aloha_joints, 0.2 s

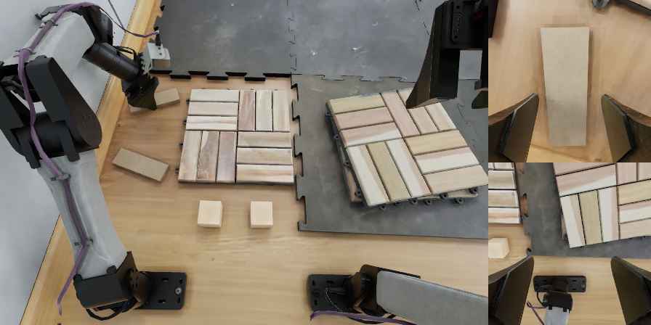R joints -11 84 109 -88 -5 -9, 267 -271 310, 46 0 -89, 0 -100 0, 87. L joints 13 145 131 -73 31 82, 497 283 33, 16 -49 -86, -94 -33 2, 70. Camera 58 3 560, 40 1 -92, 1 -100 -1
[0.219, 2.528, 2.281, -1.268, 0.536, 1.435, 0.81, -0.186, 1.471, 1.909, -1.535, -0.089, -0.165, 1.00]

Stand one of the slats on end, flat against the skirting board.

[0.217, 2.517, 2.220, -1.195, 0.532, 1.423, 0.81, -0.186, 1.471, 1.909, -1.535, -0.089, -0.165, 1.00]
